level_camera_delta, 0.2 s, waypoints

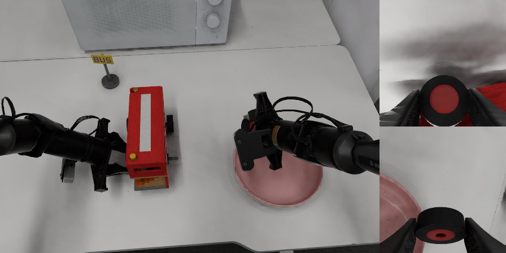R 142 598 376, -25 75 61, -25 -66 71, 46. L -146 654 318, 62 77 13, -8 -10 99, 45. Camera 693, 0 85 53, 100 0 0

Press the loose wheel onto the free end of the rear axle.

R471492492496495525489 L500500500500500500490
